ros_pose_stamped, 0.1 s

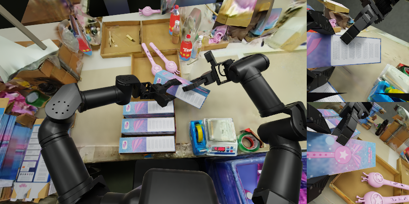R 541 -91 177, -7 78 -63, 66 -43 -61, 101. L 526 -56 179, 38 -77 -52, -55 26 -79, 81. Camera 162 18 909, 36 9 -93, 4 -100 -8
right_pose: {position: {x: 0.5408, y: -0.0909, z: 0.1769}, orientation: {x: -0.838, y: -0.335, z: -0.123, w: 0.413}}
right_gripper: {position: 0.1013}
left_pose: {position: {x: 0.5259, y: -0.0560, z: 0.1787}, orientation: {x: -0.356, y: 0.795, z: -0.491, w: 0.018}}
left_gripper: {position: 0.0805}

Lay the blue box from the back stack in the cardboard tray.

right_pose: {position: {x: 0.5415, y: -0.0920, z: 0.1762}, orientation: {x: -0.839, y: -0.335, z: -0.122, w: 0.410}}
right_gripper: {position: 0.1078}
left_pose: {position: {x: 0.5254, y: -0.0552, z: 0.1771}, orientation: {x: -0.356, y: 0.795, z: -0.490, w: 0.019}}
left_gripper: {position: 0.0651}
